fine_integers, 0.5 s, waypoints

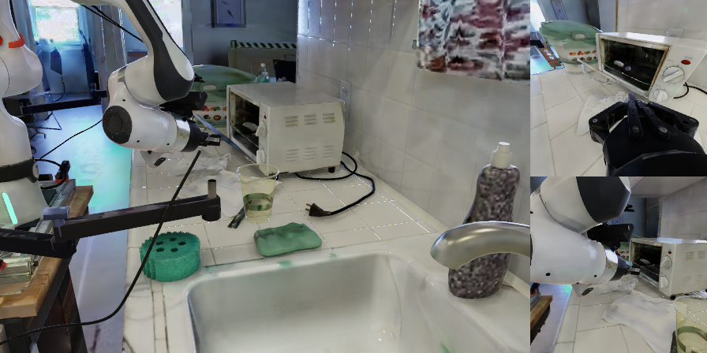R 481 21 109, 60 73 -34, 78 -63 3, 0. Camera 366 -1060 429, 21 91 -36, 97 -22 0
48107,2080,10908,-20124,-9828,-14369,28

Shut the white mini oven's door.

55552,4157,16791,-20967,-8002,-18119,3
